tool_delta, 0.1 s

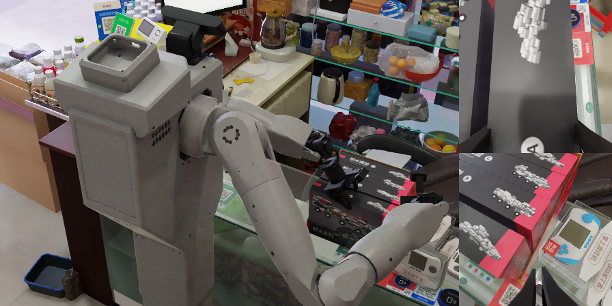R 540 1220 1442, 2 65 76, 100 0 -3, 5. L 391 1288 1552, 53 81 -26, -54 8 -84, 53. Base. Head 0 55. Camera 1466, 0 58 82, 100 0 0

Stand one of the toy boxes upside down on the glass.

R498516484501502501507 L502502488499498500459 B500500500
